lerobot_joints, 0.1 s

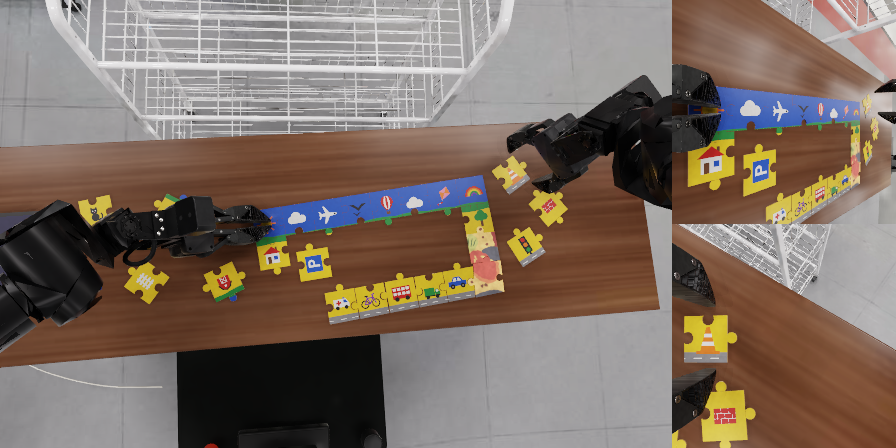R joints -94 -42 153 -51 162 33 -37, 488 -458 70, 2 1 -100, -85 -53 -2, 62. L joints 137 134 102 -93 33 14 -32, 411 4 58, 8 -78 -63, -99 -10 -1, 6. Camera 301 -30 929, 12 -10 -99, -7 -99 9
{"right_j1.pos": -93.8, "right_j2.pos": -42.3, "right_j3.pos": 152.5, "right_j4.pos": -51.3, "right_j5.pos": 162.3, "right_j6.pos": 32.7, "right_j7.pos": -37.3, "right_grip.pos": 64, "left_j1.pos": 136.8, "left_j2.pos": 134.4, "left_j3.pos": 101.5, "left_j4.pos": -93.4, "left_j5.pos": 33.3, "left_j6.pos": 13.6, "left_j7.pos": -32.1, "left_grip.pos": 6}

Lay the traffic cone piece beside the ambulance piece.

{"right_j1.pos": -92.6, "right_j2.pos": -41.8, "right_j3.pos": 152.4, "right_j4.pos": -50.0, "right_j5.pos": 162.0, "right_j6.pos": 33.2, "right_j7.pos": -37.1, "right_grip.pos": 65, "left_j1.pos": 136.8, "left_j2.pos": 134.3, "left_j3.pos": 101.2, "left_j4.pos": -93.5, "left_j5.pos": 33.3, "left_j6.pos": 14.6, "left_j7.pos": -32.1, "left_grip.pos": 5}
